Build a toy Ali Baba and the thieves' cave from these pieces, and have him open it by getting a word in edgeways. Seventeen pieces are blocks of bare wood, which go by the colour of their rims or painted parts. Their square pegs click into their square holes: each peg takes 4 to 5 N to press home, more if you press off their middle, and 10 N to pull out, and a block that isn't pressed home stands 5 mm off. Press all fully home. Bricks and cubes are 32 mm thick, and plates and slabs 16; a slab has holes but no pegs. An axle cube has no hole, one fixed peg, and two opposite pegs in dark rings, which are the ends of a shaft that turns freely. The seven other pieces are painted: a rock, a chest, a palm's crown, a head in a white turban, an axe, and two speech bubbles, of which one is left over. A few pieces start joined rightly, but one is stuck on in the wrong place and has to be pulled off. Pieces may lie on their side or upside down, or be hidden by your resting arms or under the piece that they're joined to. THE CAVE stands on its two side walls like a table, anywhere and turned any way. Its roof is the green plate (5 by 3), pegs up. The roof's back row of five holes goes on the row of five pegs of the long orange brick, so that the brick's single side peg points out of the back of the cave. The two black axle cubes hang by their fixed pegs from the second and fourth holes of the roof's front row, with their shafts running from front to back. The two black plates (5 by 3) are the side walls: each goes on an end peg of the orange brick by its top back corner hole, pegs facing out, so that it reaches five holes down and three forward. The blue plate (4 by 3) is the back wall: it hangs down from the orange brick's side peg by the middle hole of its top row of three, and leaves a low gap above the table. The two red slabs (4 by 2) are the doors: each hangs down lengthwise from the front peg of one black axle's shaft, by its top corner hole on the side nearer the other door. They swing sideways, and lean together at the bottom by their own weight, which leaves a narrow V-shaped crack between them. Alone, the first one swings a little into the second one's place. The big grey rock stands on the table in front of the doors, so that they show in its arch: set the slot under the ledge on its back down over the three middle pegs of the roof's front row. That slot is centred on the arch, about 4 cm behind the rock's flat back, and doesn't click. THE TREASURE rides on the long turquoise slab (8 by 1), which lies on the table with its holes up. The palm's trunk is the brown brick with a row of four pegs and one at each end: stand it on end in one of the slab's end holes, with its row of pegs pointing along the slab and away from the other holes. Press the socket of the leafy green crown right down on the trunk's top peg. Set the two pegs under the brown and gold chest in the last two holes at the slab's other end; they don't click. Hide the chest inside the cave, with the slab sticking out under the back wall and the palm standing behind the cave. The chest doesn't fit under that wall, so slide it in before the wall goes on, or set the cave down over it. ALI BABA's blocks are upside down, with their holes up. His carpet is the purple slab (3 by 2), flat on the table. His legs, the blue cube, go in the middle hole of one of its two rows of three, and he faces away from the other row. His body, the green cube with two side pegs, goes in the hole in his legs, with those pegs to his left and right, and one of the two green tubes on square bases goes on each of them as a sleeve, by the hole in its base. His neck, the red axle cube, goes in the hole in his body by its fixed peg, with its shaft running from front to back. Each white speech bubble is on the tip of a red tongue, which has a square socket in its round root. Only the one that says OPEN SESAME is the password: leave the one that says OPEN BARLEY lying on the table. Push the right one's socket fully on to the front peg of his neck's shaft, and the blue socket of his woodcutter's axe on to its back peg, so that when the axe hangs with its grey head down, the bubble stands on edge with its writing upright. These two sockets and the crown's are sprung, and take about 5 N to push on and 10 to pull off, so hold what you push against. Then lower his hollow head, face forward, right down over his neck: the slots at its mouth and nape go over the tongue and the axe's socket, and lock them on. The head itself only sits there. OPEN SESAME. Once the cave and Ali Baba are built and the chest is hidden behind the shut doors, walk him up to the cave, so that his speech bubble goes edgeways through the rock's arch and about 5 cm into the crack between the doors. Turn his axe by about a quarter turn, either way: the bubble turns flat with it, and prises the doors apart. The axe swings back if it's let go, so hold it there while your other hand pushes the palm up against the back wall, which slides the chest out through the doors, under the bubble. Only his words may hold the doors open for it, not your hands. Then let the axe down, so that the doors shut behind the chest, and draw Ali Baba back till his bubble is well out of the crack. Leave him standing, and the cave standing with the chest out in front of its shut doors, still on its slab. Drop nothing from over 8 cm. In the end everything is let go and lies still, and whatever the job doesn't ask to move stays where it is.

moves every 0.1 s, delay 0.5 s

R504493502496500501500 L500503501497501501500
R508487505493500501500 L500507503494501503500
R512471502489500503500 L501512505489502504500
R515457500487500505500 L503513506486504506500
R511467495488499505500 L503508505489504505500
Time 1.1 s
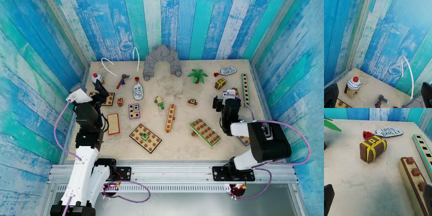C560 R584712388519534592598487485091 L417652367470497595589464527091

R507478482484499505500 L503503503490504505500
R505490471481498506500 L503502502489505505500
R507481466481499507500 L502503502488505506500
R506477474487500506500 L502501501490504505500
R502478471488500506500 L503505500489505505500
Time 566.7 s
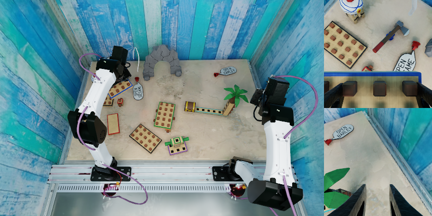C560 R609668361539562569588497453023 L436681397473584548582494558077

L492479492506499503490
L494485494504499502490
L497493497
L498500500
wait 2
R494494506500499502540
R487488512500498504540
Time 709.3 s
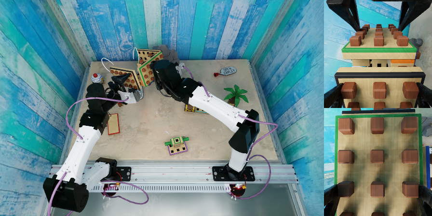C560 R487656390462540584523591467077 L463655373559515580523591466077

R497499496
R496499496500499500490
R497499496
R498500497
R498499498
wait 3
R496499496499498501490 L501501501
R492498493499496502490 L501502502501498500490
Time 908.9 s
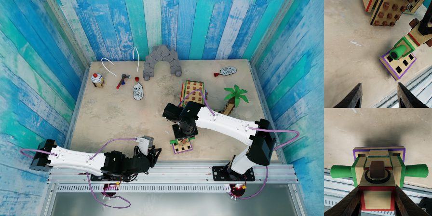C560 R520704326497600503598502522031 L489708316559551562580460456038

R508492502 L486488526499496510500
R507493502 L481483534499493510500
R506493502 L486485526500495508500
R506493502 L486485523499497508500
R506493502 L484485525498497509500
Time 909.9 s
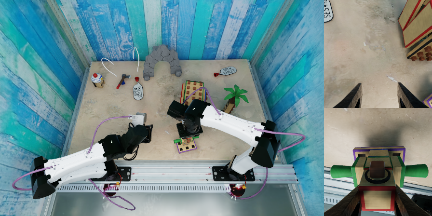C560 R524702326499600502597501523031 L476697342532559574595475479038

L485482522498499506500
L486485521497500507500
L483485523496501507500
L478480531495499507500
L483483523497500505500
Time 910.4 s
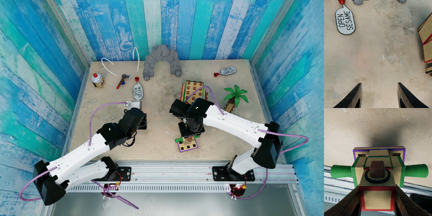C560 R526700327498600503597502524031 L469692353520564574598482488038

L485485521496502505500
L484488523494502506500
L479486532494501506500
L484488524496501505500
L484491523495503504500
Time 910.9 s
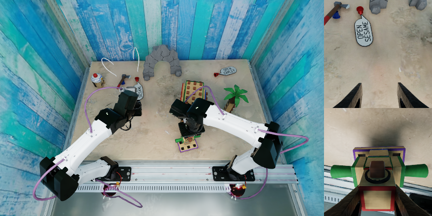C560 R526700327498600503597502524031 L460685366509569572600491496038

L483493525494504504500
L478492534493503504500
L484494525495503503500
L486498523495504503500
L484501525494505503500
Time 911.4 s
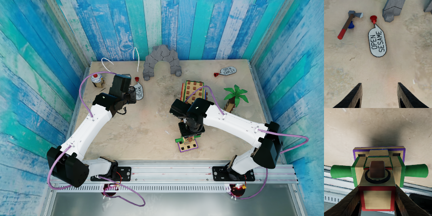C560 R526700327498600503597502524031 L454682376504574567600498497038

L479502534493504503500
L484502526495503502500
L486507523494504501500
L486510524494505500500
L482513533493505500500
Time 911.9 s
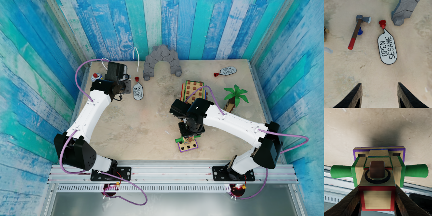C560 R526700327498600503597502524031 L446681389500578562600502497038

L485512524494504500500
L488516521494505500500
L489519521494505500500
L486522529494505499500
L488520522495504499500
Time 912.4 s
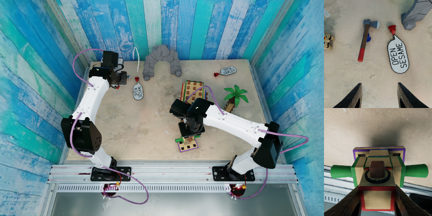C560 R526700327498600503597502524031 L439683400499582557600505495038

L490524519495504499500
L492525518495504499500
L493524521496504498500
L491529520495503498500
L492528517495503498500
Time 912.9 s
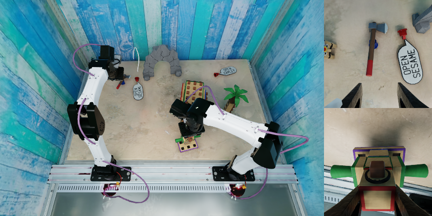C560 R526700327498600503597502524031 L433691412499586551600506492038

L494524516496503498500
L497514510498502498500
L498512507498502498500
L498511507
L497514508
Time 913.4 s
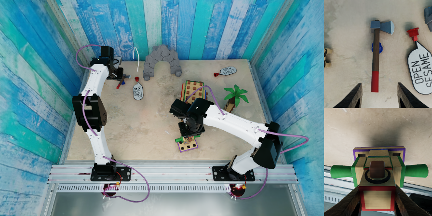C560 R526700327498600503597502524031 L430702419500589545599505489038

L497515508
L496511508499501498500
L497510509
L497510510
L497510509
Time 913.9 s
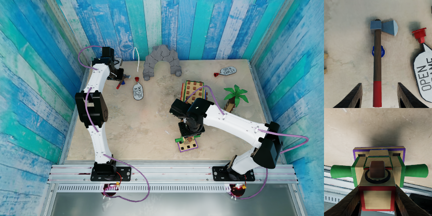C560 R526700327497600503597502524031 L429709422501591542599505487038

L497508509
L497506509
L498504508
L498504507
L498504507
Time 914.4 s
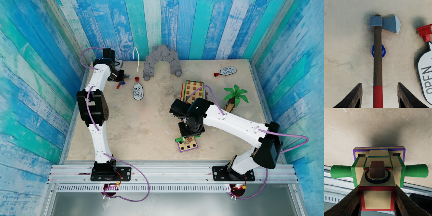C560 R526700327497600503597502524031 L428713422501592539599504486038

L498504507
L498504507
L498504507
L498504507
L498503507
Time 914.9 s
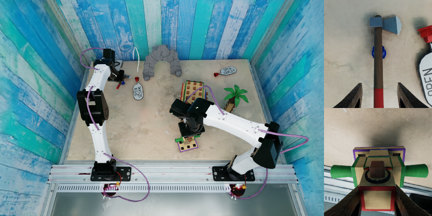C560 R526700327497600503597502524031 L428713423501592540599504486038

L498502506
L499500506
L499499506
L499499505
L499499505
L499499505
L499500505
L499499505
L499500504
L499500504
L499500504
L499500504
L499500504
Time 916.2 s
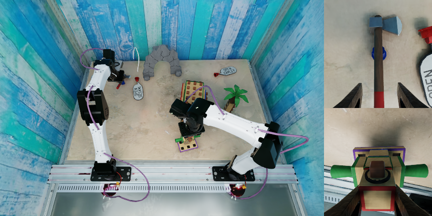C560 R526700327497600503597502524031 L428714423502592540599503486038

L499500504
L499500503
L499500503
L499500503
L499500503
L499500503
L499500502
L499500502
L499508505499499498500
L499515509498498497500
L499521511498498497500
L500523509498498498500
L501515505
L501510507
L501507508
